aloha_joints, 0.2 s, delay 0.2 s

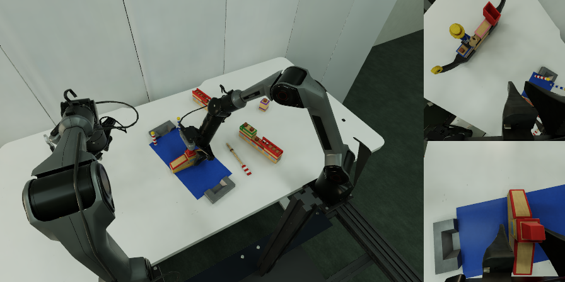R joints 32 126 -77 42 36 -92, 336 7 38, -1 50 -87, 100 0 -1, 56. L joints -7 94 -70 7 53 -52, 372 280 199, 29 5 -96, 63 -76 15, 25. Camera -179 207 804, 55 -30 -78, -48 -88 0
[-0.128, 1.642, -1.222, 0.116, 0.929, -0.904, 0.25, 0.555, 2.203, -1.346, 0.731, 0.635, -1.604, 0.57]

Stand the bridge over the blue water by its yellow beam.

[-0.128, 1.642, -1.222, 0.116, 0.929, -0.904, 0.26, 0.566, 2.234, -1.348, 0.760, 0.600, -1.632, 0.17]
